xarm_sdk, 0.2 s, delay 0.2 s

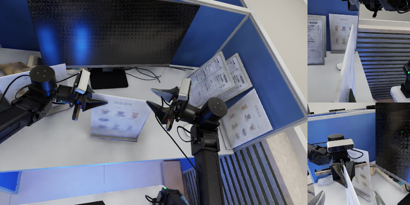R 296 -200 402, 46 89 -1, 88 -46 -10, 50. L 336 -61 302, -17 -99 -1, -98 17 9, 3. Camera 10 -7 878, 46 -33 -82, -15 -94 30
right.set_servo_cartesian([296.1, -200.4, 401.7, -96.6, -84.4, -21.1])
right.set_gripper_position(479)
left.set_servo_cartesian([336.2, -61.3, 301.6, 98.8, -84.8, -18.4])
left.set_gripper_position(28)

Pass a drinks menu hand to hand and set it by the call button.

right.set_servo_cartesian([298.4, -164.5, 378.5, -97.2, -86.0, -8.4])
right.set_gripper_position(443)
left.set_servo_cartesian([328.3, -33.3, 317.4, 93.4, -86.8, -18.8])
left.set_gripper_position(5)
